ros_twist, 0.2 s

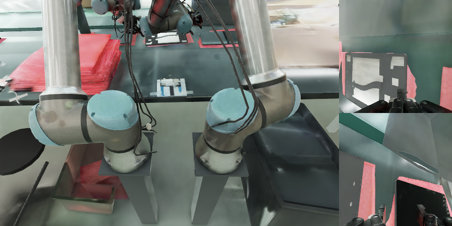R 765 -128 62, 52 -51 -69, 3 -79 61, 53. L 758 181 43, 6 -61 -79, -9 78 -61, 0. Camera -343 -10 565, 68 3 -74, 2 -100 -2

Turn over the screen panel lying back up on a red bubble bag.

right_twist: {linear: {x: 0.037, y: 0.073, z: -0.012}, angular: {x: 0.90, y: 0.42, z: 0.32}}
right_gripper: {position: 0.043}
left_twist: {linear: {x: 0.000, y: 0.000, z: 0.000}, angular: {x: 0.00, y: 0.00, z: 0.00}}
left_gripper: {position: 0.000}
